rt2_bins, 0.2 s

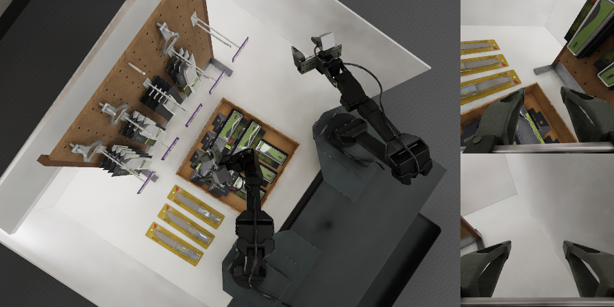R 288 -433 272, 75 -35 -56, -48 -87 -9, 68. L 339 114 171, 59 67 -45, 81 -47 36, 53. Camera 251 54 1436, 3 -4 -100, -82 -57 0

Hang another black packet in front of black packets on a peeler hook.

0 128 128 128 128 128 128 0 116 118 115 112 144 144 54
